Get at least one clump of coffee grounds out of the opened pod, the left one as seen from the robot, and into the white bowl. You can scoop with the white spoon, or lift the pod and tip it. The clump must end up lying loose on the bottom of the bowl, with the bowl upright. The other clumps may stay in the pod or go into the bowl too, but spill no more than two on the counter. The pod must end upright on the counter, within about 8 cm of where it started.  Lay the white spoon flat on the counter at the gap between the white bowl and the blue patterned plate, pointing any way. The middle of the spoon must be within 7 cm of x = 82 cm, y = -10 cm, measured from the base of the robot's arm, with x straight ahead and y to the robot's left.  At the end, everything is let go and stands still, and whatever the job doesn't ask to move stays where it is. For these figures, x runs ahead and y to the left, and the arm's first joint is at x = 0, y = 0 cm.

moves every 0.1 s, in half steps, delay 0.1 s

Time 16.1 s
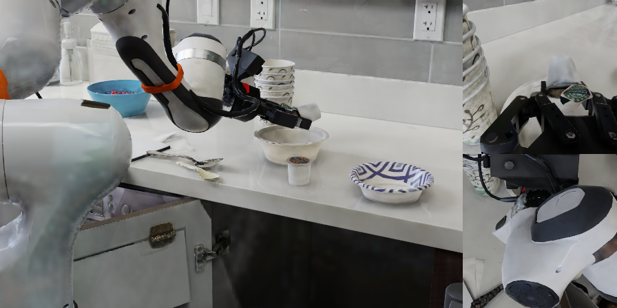C518 R538602616587541526529499404047e443518506

R470468497473504597490
R451460493478512597490
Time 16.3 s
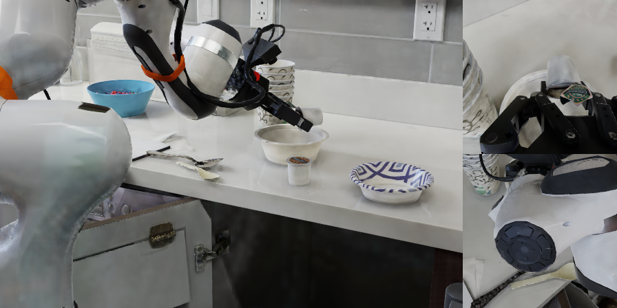C518 R538602616577561520526499404047e451514503

R434462491480520597490
R419474494488530592490
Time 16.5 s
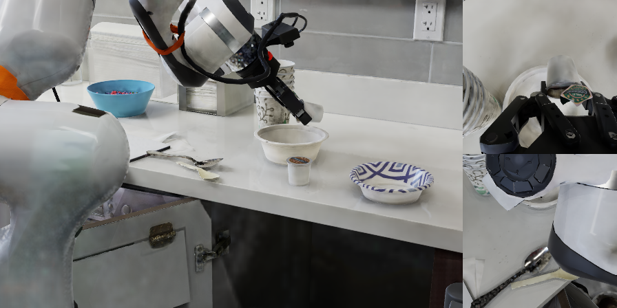C518 R536598614561579512520499402047e458511500

R414484498492538589490
R414494507500546582490
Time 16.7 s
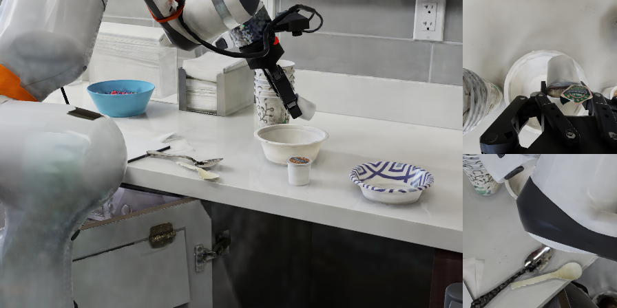C518 R530595611542591503509499400047e462512499

R417502513506552579490
R416508520513560571490
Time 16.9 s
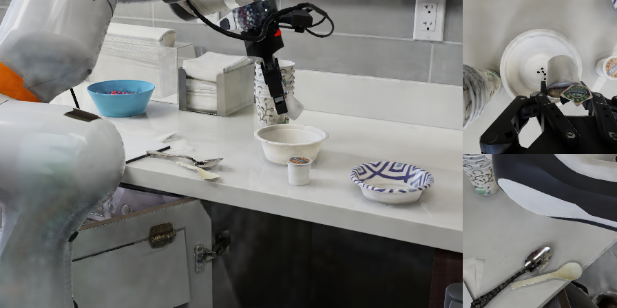C518 R524594610523597498496499400047e466514499

R412508522519568565490
R408504525523574561490
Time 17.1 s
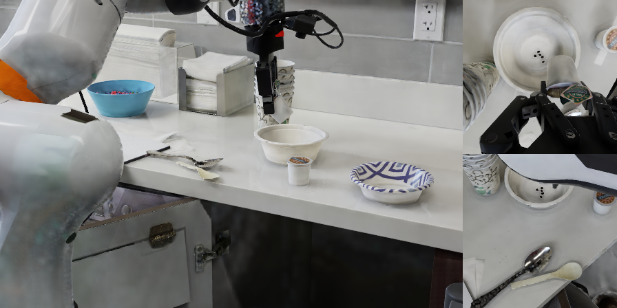C518 R518594610505600498480499402047e469517500

R403498522525576558490
R403496517532578554490
